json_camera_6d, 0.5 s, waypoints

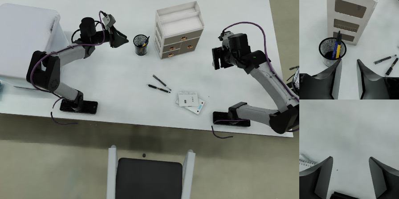R 356 -192 969, -14 -33 94, 96 -29 4, 67. L -126 -319 998, 92 -28 28, 39 78 -49, 27. Camera 1036, 2 -35 -94
{"right": {"position": [0.356, -0.192, 0.969], "rotation": [-0.256, -0.901, -0.351, 0.957, -0.288, 0.041], "gripper": 0.067}, "left": {"position": [-0.126, -0.319, 0.998], "rotation": [0.085, -0.557, -0.826, 0.386, 0.783, -0.488], "gripper": 0.027}}

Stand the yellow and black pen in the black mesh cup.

{"right": {"position": [0.356, -0.192, 0.969], "rotation": [-0.257, -0.900, -0.352, 0.956, -0.290, 0.042], "gripper": 0.066}, "left": {"position": [-0.138, -0.314, 0.989], "rotation": [0.107, -0.566, -0.818, 0.444, 0.763, -0.470], "gripper": 0.028}}
